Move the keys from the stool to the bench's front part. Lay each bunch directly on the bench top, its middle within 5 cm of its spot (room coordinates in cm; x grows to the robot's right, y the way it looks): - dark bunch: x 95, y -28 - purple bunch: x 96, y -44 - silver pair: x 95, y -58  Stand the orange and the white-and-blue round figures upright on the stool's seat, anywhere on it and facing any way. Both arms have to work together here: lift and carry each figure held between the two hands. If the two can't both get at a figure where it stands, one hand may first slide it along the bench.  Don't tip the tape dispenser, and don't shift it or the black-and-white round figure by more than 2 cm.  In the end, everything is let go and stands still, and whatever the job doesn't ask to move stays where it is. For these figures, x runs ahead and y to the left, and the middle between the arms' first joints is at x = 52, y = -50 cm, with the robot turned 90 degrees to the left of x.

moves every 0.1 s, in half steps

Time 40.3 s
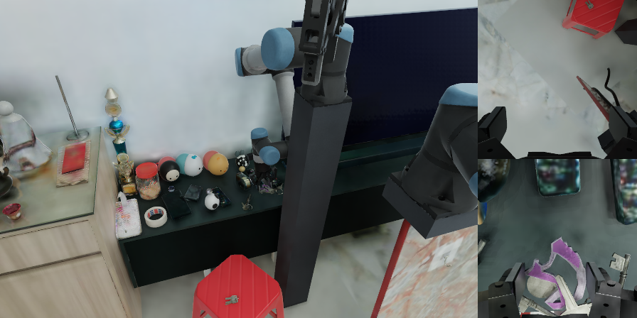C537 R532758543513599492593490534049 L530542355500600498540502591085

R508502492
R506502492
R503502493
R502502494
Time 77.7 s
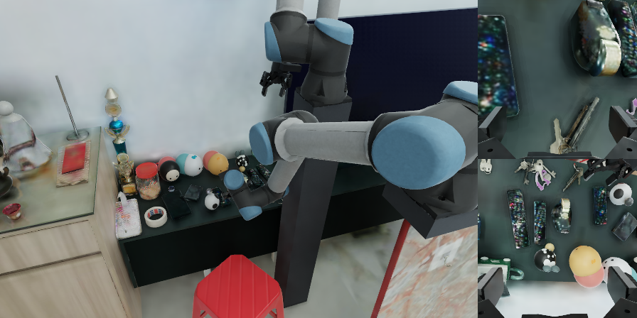C537 R536653573479597491413477455085 L499752525504579562590470532085

L530526491
L517516496
L510508498
L507506499
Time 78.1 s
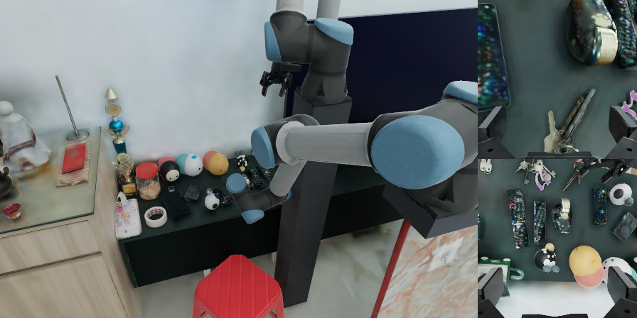C537 R536653573479597491413477455085 L502754524505578562590470531085

L504504500
L504502500
hold
hold
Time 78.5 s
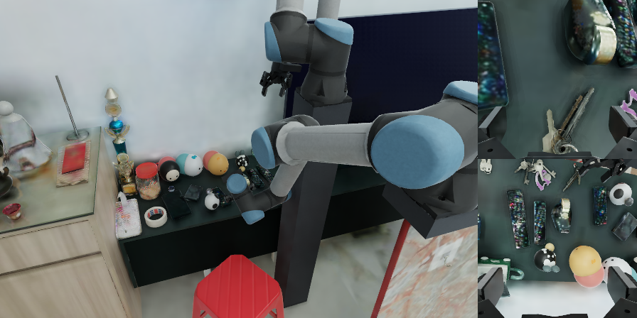C537 R536653573479597491413477455085 L502755525505578562590469531085

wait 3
R493508510
R476526535504498502500
R447556571507494503500
R407592608510488507500
R360634633513482510500
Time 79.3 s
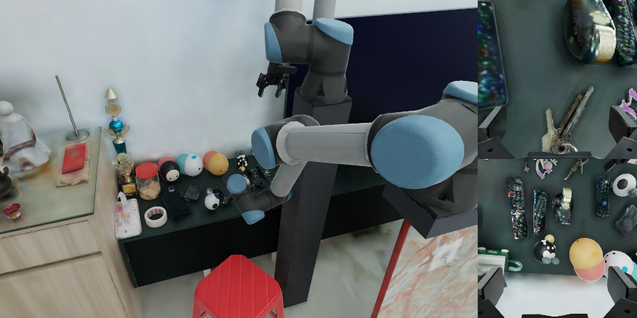C537 R531658581478597493415478453085 L502755524505578562590469531085

R310672638515478515500
R338646607512482514500
R306670586511480516500
R353628552508484512500
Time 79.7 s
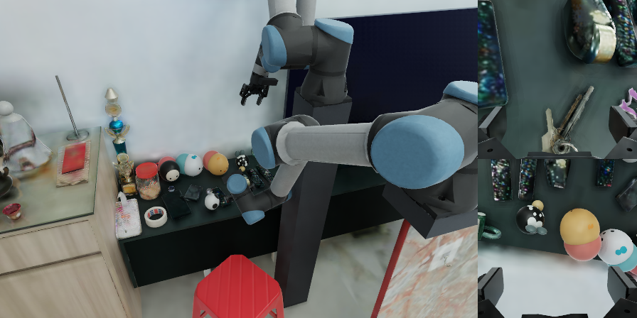C537 R510676595473596496420476445085 L503755524505578562590469531085

R319658535507482514500
R291682510508478517500
R328652500505482513500
R314668476504480515500
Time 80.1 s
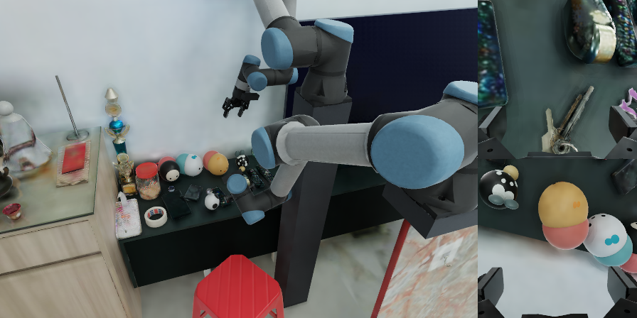C537 R488695599468595497427473438085 L503755524505578562590469531085

R319666454504482517500
R331658442502482516500
R363632443501486513500
R409592454500490509500
